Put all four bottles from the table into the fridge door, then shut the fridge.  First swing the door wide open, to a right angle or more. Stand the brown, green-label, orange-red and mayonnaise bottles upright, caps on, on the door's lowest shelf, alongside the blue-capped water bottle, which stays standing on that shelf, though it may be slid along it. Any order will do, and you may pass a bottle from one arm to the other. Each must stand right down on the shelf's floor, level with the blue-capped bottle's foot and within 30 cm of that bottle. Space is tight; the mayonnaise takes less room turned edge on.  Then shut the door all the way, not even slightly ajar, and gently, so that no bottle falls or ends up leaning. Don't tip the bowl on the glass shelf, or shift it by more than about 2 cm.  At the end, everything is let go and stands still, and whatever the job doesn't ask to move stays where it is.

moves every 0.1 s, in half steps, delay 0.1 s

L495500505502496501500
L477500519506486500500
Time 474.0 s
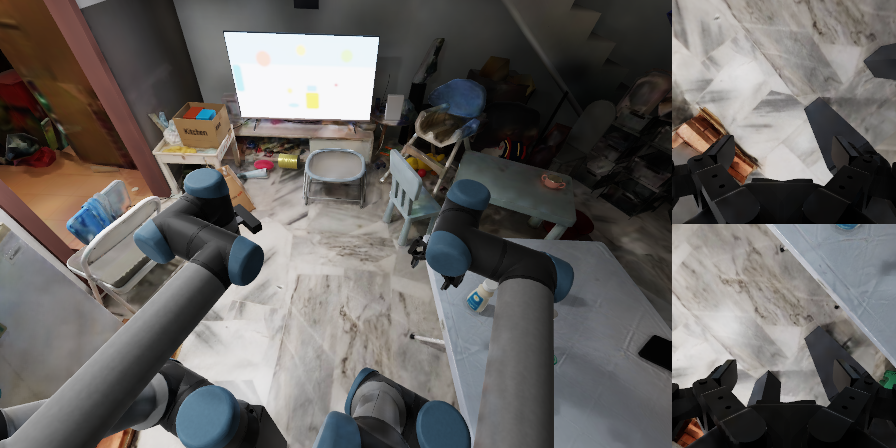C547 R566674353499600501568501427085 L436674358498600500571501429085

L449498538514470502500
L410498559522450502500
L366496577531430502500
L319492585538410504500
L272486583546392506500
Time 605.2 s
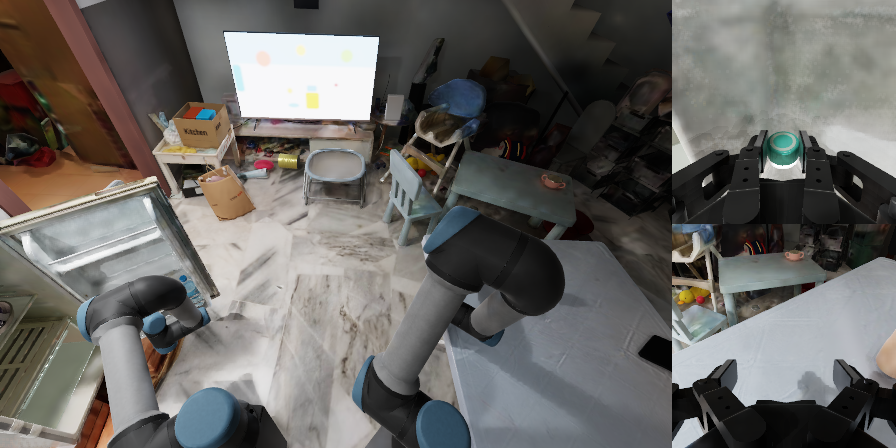C547 R633719403562550560570499429085 L276801402419536546549501587027

R675462337505562495500 L502506499
R639468361505552497500 L502506499
R594476400505536497500 L502506499
R555484438502522499500 L502506499
R529490466502512499500 L502506499
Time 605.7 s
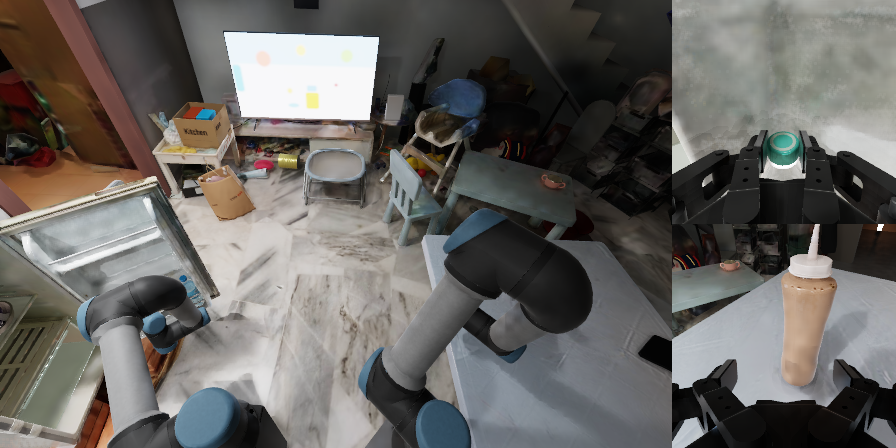C547 R656715382577548542547499412085 L276801402419536546549501587027

R515492483 L502506499
R506494491 L502506499
R503494495 L502506499
R503494497 L502506499
R501496498 L502506499
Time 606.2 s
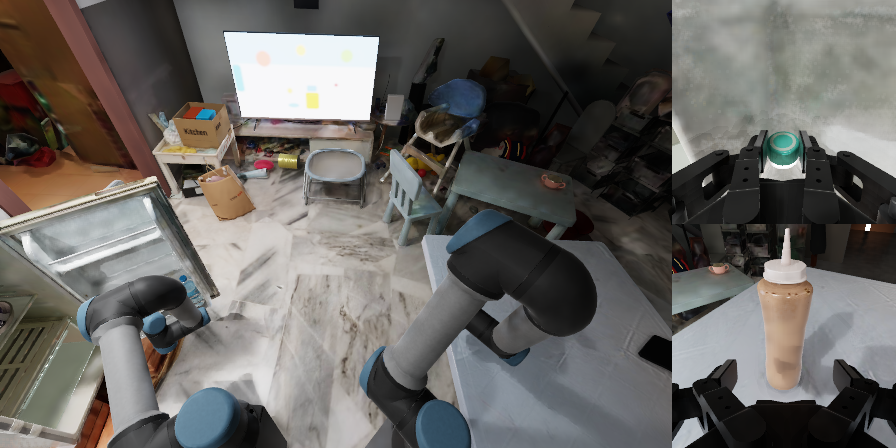C547 R658714379579547539544500410085 L276801402419536546549501587027

L502506499
L502506499
L502506499
L502506499
L502506499
L502506499
R507504506 L502504499498502499514
R514508510 L502504499498502499514
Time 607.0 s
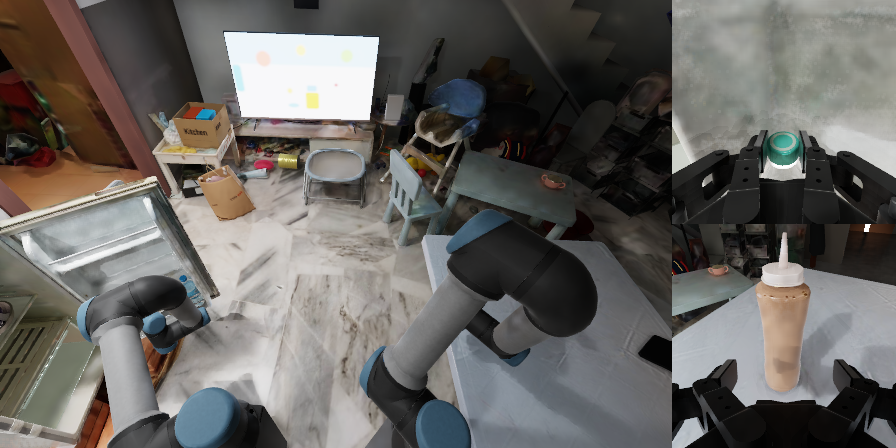C547 R659714379579547539544500410085 L276801402419536546549501587027

R519512513 L502504499498502499514
R525516517 L502504499498500499514
R527518515 L502504499498500499513
R529520516
R531520516 L508498494
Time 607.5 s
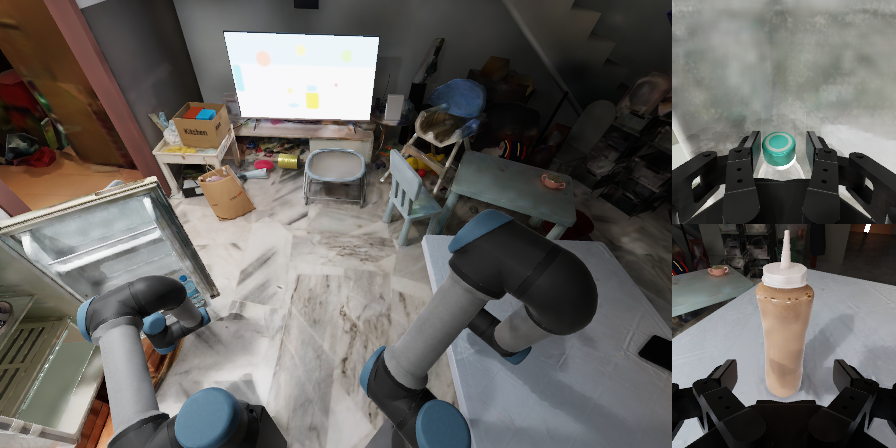C547 R661715381580546539544500410085 L276802402419536546550501587041

R531520516 L517492492
R531522516 L521488489
R531522516 L526480488
R531522516 L528476489
R531522514 L528474489
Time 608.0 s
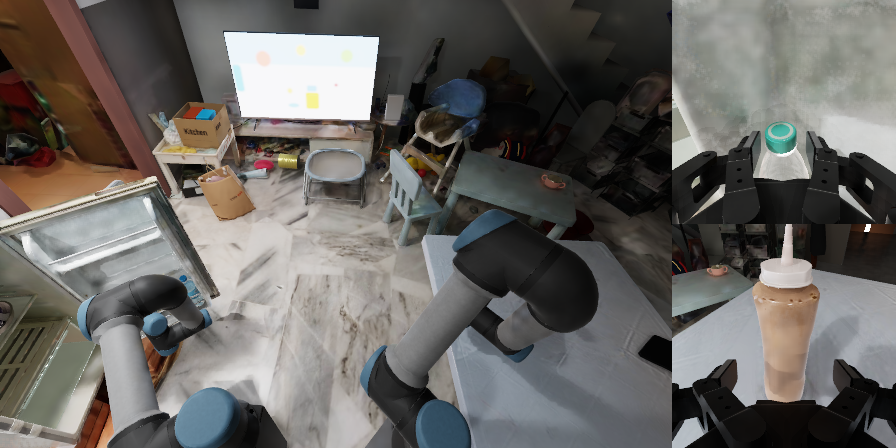C547 R665717383580546539544500410085 L279802400419537546550502587041

R531522514 L528472489
R531522514 L528472487
R531522514 L530474487
R531522514 L530474487
R531522514 L530478487
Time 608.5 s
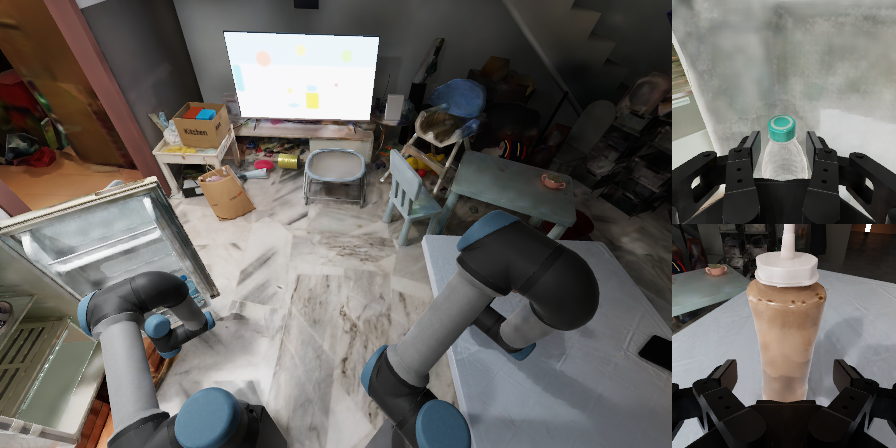C547 R670720385580546539544500410085 L284800397419537545550502587041

R531522514 L530480487
R524520512499498502460 L532482488
R518516509499498502460 L532484488
R511512505499500502460 L532486488
R508508502 L532486488
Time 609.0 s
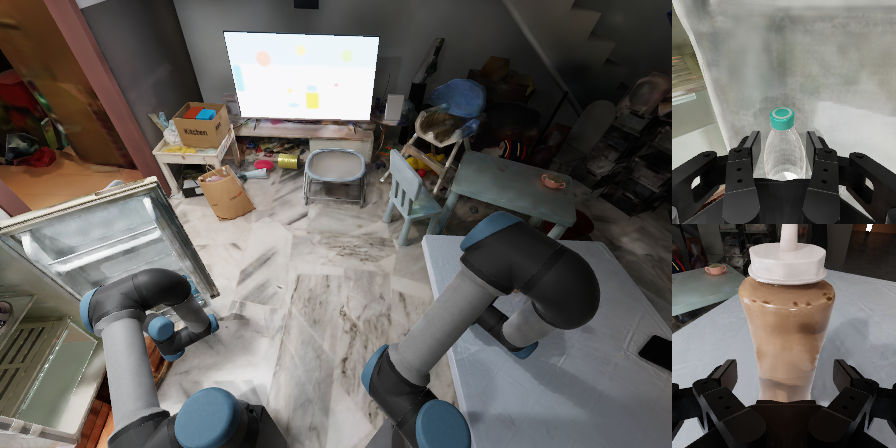C547 R673722387579547539544500410079 L289799394419537545550502587041

R506506502498500499460 L530488487
R504506501498500499460 L530488487
R502506501498500499460 L530488487
R502506501500500500460 L533488486
R500496500499500502460 L533488486
